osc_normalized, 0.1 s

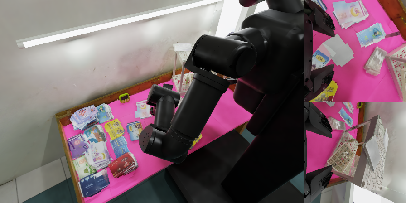R 263 -217 206, 80 14 -58, 16 -99 -2, 82. L 282 183 59, 24 -32 -92, -75 -66 4, 82. Camera -261 588 919, 59 -34 -73, -50 -86 0

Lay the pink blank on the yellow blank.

[0.000, 0.000, 0.000, 0.000, 0.000, 0.000, -1.00, 0.076, 0.033, -0.003, -0.014, -0.008, 0.045, -1.00]
